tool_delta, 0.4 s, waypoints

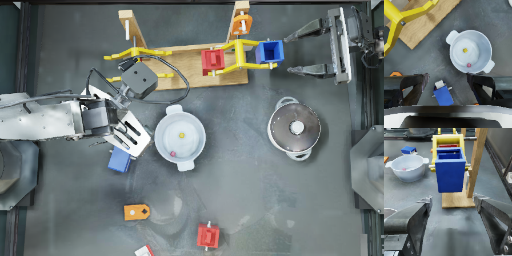R 202 725 241, -97 24 -8, -8 -1 100, 58. L -126 694 86, 23 97 11, 75 -11 -65, 59. Camera 857, -1 99 12, 100 1 0

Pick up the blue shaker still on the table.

R500499500500500500501 L437499519508486475501
